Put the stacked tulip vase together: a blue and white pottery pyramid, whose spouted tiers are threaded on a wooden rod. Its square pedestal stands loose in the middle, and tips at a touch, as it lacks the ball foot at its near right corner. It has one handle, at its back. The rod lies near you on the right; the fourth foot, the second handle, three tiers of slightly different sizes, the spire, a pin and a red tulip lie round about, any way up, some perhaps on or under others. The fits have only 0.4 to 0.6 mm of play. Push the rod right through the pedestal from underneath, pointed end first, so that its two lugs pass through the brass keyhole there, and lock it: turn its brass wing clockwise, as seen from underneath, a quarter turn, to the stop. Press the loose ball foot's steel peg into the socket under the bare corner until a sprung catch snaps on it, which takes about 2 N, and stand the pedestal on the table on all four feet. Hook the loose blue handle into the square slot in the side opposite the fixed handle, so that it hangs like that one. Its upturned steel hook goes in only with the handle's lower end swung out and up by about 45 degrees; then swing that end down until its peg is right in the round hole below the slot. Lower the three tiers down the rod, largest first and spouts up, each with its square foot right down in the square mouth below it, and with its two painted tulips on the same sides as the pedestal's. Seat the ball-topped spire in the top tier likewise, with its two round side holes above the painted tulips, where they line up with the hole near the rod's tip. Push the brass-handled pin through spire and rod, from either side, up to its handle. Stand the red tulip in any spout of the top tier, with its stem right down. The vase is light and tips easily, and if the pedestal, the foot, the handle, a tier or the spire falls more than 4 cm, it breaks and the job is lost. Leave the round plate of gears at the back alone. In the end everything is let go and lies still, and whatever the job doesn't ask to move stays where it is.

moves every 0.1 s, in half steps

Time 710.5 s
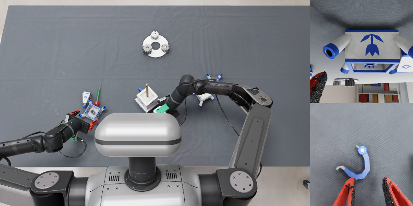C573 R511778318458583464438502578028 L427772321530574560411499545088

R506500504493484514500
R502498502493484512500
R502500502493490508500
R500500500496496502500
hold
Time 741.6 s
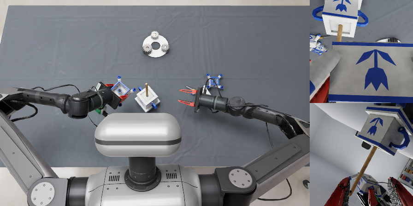C573 R530752337410530531485546412039 L470731336545574550425501566061

R516504499490512499500 L527480510
R516506499492512499500 L527480510500504500490
R514506499496510500500 L522484507
R514506499492510501506 L521484509502504500490
R516506501490512501506 L523484510
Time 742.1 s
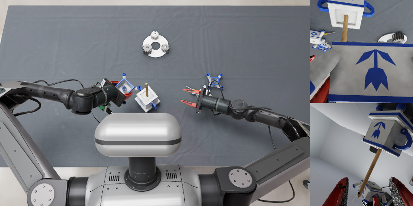C573 R534752337413532537477540411043 L475727337546575549427500569061

R516506501490514501500 L527480510500504498490
R518506499490516499500 L530480508500506498490
R516506499490514499500 L525482510
R518506499490514501505 L525482510500504500490
R518506499488514501505 L527482510500504500490
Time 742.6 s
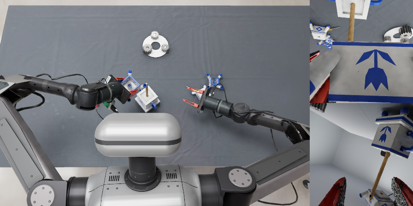C573 R537752338417534545466533412048 L480723338548575547430500571061

R518508499488516501500 L529480510502506498490
R520508499490516501500 L530482508
R514506499492512501500 L522486507500502500490
R518508499492514501505 L525488510500504500490
R522508501488518503505 L529488510
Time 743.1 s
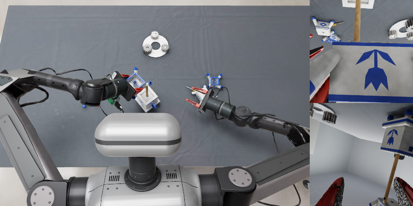C573 R541752339422536551455525414051 L485720339549574545433500574061

R526510500486520501500 L531486510500504498490
R518508499490516501500 L524490508
R520508499490516501506 L523490510500504500490
R526512500486520501506 L527490510500504500490
R528514500484522501500 L530488508500506498490
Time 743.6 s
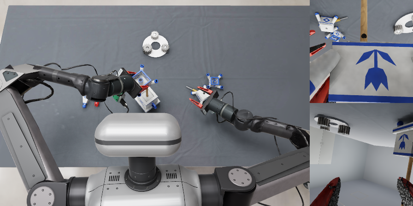C573 R547753340431541560440515422058 L492717341551574543436500577061

R528514500484522499506 L524496506
R528514502484520497506 L516502507
R530514504486520495500 L514506505
R528518506486520495506 L512508505
R522520503484518495505 L508508507500500500490
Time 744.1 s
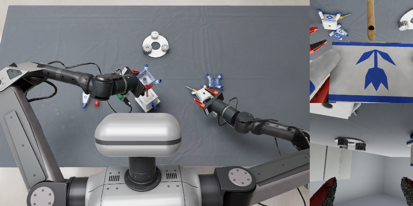C573 R554758341445551565426506433067 L495717341552574543437500578061

R520520503484516497500 L506508506
R512512503490510497500 L506506506
R512514505492508495506 L506506506
R514518505490510495506 L504506506
R514520505490510495500 L504506506
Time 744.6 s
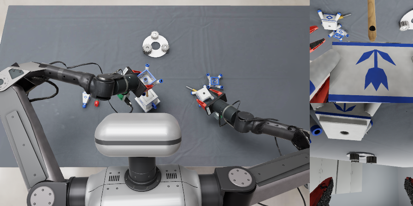C573 R559762341453560565420503440073 L496717341552574542437499578061

R508518505492508497500 L504506504
R506516504492506497500 L504504504
R508516505492506495500 L504504506500500500490
R506512506494506498500 L502504506
R504512504496504498505 L502504504
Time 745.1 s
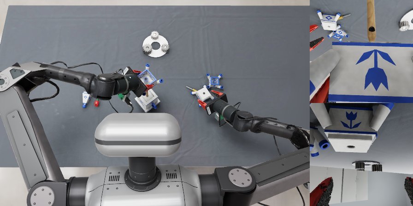C573 R561765342458565564417501444074 L496718342552574543438499578061

R504514504496504498505 L502502502
R504514504494504498500
R504514502494504498500
R504512504496504498500 L502502502
R502512504496504498500
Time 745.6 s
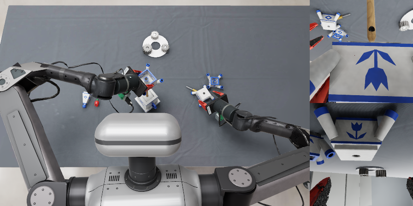C573 R563768342462568562415501447077 L496718342552574543437499578061

R502512504
R500510504496502498500
R502510502
R498508504498502500500
R500508504498502500500
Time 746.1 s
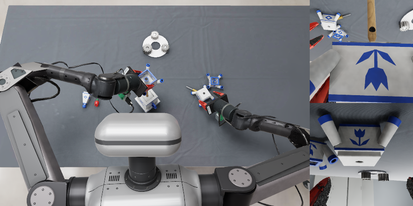C573 R564769342463570561414500448077 L496718342552574543437499578061

R500508502496502498500
R502508502
R500506504
R500508504498502498500
R500508502
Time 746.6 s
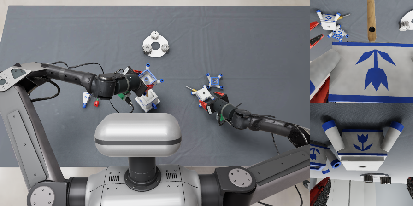C573 R565770342465572560413500450077 L496718342552574543437499578061

R498508502
R500508502498502500500
R500508502
R500508502496502498500
R500510502
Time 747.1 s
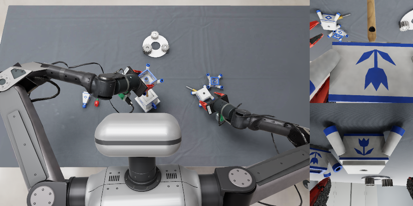C573 R565771342467573560413500451077 L496718342552574543437499578061

R498504504
R498504502
R498502502
R498502502
hold
hold
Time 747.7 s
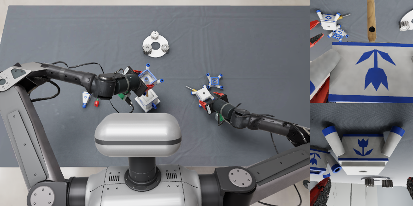C573 R565772342467573559413500451077 L496718342552574543437499578061

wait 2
L500504500500502500490
L502508502
L502510502
L502508502
L502508500498502498490
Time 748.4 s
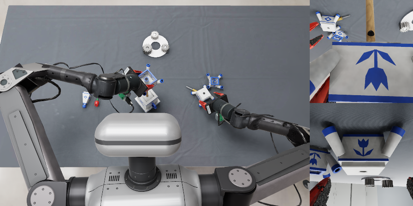C573 R565772342467573559413500451077 L497720343552574542438499579061

L500506500
L500506500
L500506500
L500506500
L498504502
